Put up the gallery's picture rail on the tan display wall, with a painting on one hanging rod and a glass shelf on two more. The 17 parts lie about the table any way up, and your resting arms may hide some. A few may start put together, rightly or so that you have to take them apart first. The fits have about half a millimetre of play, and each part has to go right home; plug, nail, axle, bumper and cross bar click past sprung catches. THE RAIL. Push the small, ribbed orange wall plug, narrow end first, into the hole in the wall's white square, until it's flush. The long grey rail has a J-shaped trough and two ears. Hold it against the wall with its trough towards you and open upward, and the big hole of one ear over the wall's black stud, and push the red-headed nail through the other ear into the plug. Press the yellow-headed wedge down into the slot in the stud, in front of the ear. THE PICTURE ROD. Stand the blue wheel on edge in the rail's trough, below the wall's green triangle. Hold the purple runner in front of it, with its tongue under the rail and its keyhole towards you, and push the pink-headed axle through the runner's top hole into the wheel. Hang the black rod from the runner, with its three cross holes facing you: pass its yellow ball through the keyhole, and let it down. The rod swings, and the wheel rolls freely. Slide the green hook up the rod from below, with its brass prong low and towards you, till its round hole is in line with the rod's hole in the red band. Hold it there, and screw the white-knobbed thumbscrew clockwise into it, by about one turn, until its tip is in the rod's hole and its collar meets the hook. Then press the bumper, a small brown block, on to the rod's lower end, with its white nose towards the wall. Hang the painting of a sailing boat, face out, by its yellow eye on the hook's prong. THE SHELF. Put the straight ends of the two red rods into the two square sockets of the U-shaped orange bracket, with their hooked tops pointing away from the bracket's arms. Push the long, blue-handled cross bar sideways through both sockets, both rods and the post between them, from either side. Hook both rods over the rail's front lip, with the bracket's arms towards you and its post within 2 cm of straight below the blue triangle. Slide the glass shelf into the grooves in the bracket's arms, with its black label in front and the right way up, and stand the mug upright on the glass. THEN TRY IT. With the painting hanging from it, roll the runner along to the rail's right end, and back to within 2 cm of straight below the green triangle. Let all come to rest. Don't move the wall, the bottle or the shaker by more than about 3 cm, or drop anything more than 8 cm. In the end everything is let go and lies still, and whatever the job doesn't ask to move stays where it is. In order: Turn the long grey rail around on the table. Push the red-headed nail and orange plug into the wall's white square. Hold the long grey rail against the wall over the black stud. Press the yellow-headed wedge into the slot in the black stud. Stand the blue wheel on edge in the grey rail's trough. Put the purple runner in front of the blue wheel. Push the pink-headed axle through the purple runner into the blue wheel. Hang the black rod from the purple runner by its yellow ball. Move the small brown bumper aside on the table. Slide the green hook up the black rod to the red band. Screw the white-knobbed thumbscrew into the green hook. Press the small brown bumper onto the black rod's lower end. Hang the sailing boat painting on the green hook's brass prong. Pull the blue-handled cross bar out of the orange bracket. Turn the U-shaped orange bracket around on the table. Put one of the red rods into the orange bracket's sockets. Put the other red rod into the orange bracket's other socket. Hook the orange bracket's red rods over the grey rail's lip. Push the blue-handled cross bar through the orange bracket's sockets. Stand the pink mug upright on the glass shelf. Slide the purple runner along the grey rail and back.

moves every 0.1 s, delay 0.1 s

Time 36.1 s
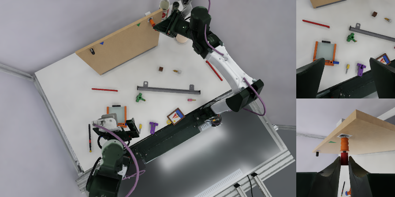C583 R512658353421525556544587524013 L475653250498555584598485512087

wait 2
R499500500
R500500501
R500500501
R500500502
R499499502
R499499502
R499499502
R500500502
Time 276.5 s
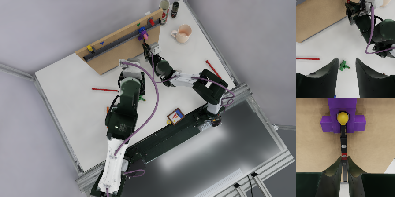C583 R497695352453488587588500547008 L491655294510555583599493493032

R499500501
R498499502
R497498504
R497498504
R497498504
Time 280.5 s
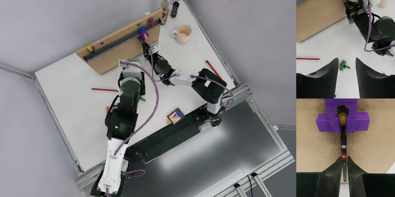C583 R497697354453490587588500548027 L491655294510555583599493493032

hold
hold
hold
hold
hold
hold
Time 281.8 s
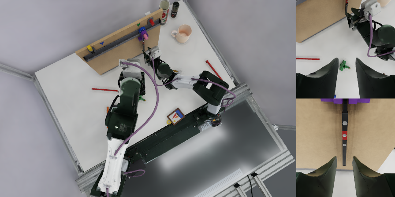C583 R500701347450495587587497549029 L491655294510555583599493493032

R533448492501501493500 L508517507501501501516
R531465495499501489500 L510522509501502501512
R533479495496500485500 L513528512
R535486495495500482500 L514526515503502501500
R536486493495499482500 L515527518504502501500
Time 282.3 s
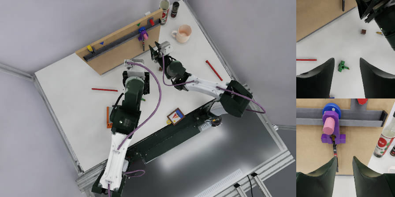C583 R510679344451493587587496548029 L494663296512556582599493491048

R537484491495498483500 L517532520504502501500
R536485491495498484500 L517535523504502501500
R536488491495498484500 L518539525504502502500
R526492494496498487500 L513532521503501502500
R524494499497497488500 L513533521502501502500
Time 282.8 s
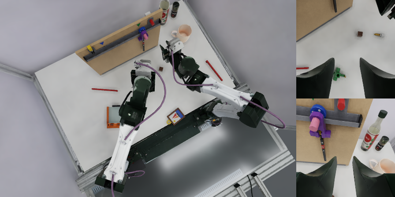C583 R524672340451506587586485550029 L502676301515554583599493486048

R524495504497497489500 L514533521503501502500
R527496507496497488500 L516539523503502502500
R521492504497497491500 L513536517501502503500
R519493508498496492500 L513537518501502503500
R518498513497495491500 L513535519503502503500
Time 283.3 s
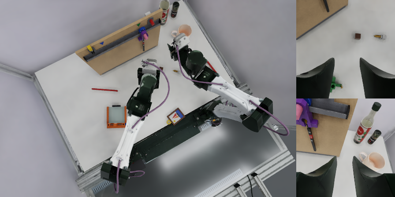C583 R532672342450516585583479552029 L507687307517554583598494483048

R522504521496495490500 L516539521503502503500
R517501517497496492500 L513536516502502503500
R512506517496495492500 L513537516501502503500
R509511518495494491500 L513536516502502503500
R512513524495494491500 L516540520503502502500
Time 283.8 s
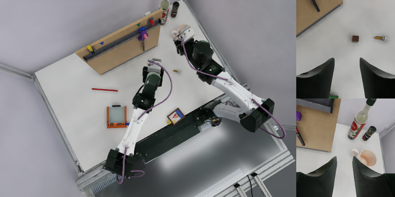C583 R538675349451524584580475554029 L512698312520552583598495480048

R512508520496496493500 L513536515502502503500
R511506516497495494500 L512539514501502503500
R509503513497494495500 L512538515502502503500
R510502516498495496500 L514539518503502502500
R510501514498496497500 L512534514501502503500
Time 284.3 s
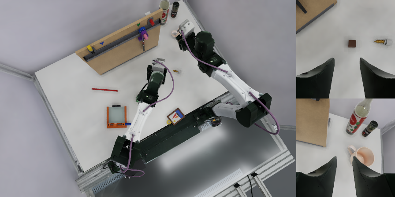C583 R543680356450533580576474559029 L518710318522551583597496477048

R505500507499497497500 L510529513501502503500
R501496502500497498500 L509520513503501502500
R499492501502497499500 L509515516504501501500
R500491502502498499500 L510513516504501501500
R500491502 L509509514504501501500
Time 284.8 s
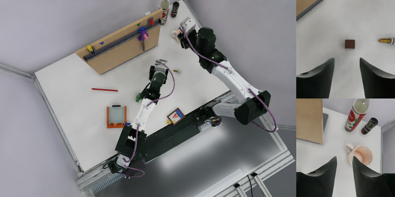C583 R545682359449536578575474561029 L521723321523552582597497475048

R500492502 L507506513504501501500
R501496501 L506505512503501501500
R502500500 L505505512503500501500
R502502500 L505506511
R502501500 L505508510
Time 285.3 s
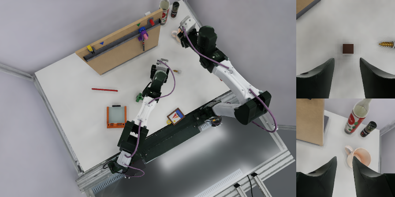C583 R544680359448535578574472562029 L523725323523551583597498474048

L504507509
L504505508
L503502506
L502500506
L502500506
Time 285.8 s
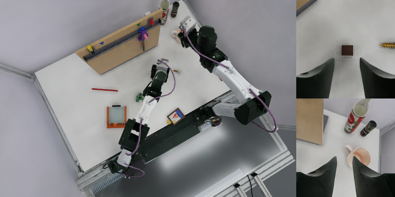C583 R545680359448536578574472562029 L523727324523551583597498474048

L502500506
L501500505
L501501502
hold
hold
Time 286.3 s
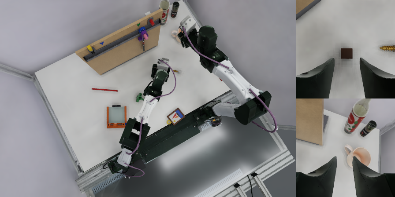C583 R545680359448536578574472562029 L524727326523550584597499474048

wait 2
L499503502
L498506504
L499509506
L499511507
L501508505
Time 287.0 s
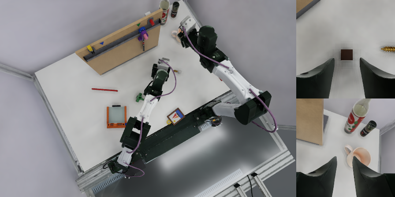C583 R545680359448536578574472562029 L524730327522550584597500474048

L501506504
L500504504
L500504506
L501505506
L500507506
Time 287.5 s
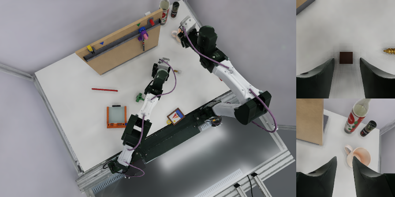C583 R545680359448536578574472562029 L525732328522550584597500474048

L499505504
L499503502
hold
L498498501
L498499501
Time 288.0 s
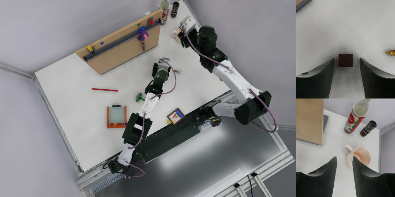C583 R545680359448536578574472562029 L525734329522550584597500474048

L498499501
L498499501
hold
L498499501
L498499501
L498499501
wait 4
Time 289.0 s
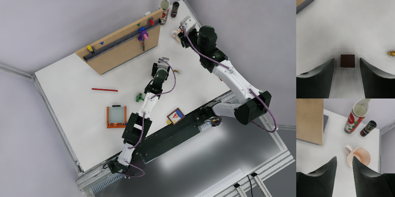C583 R545680359448536578574472562029 L525734330522550584597500475048

hold
L501499500499501500460
L501499500499500500460
L500500500499500500464
L499503498499500501478
L498505497498500501478
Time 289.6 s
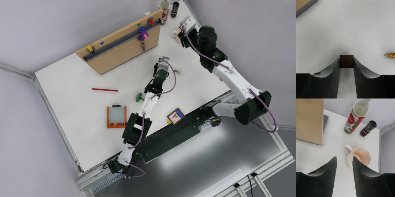C583 R545680359448536578574472562029 L525733330523549584597499474024

L498504497498500501478
L498494497
L499483498
L499472499
L499461500
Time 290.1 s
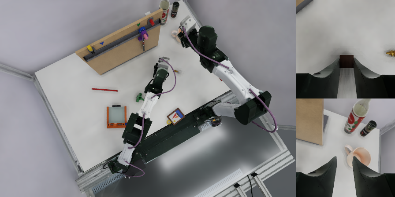C583 R545680359448536578574472562029 L525734330522552583597500474024

L500462500
L500462502504500498490
L501468503505500498490
L501474502504500498490
L501477502504500498490
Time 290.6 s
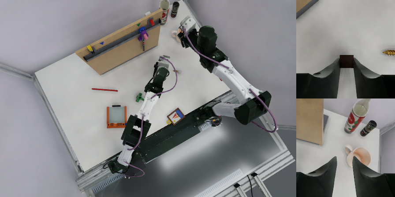C583 R545680359448536578574472562029 L525730329522553582597500474024

L501477502504500498490
L501477503504500498490
L501482502503500499490
L500491501
hold
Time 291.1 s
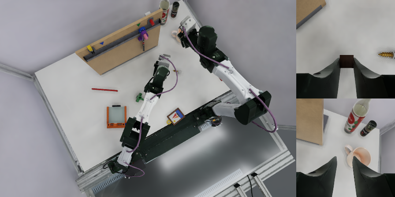C583 R545680359448536578574472562029 L525723330523550584597499474024

L500504500
L500505500
L500504500
L500504501
L500504500
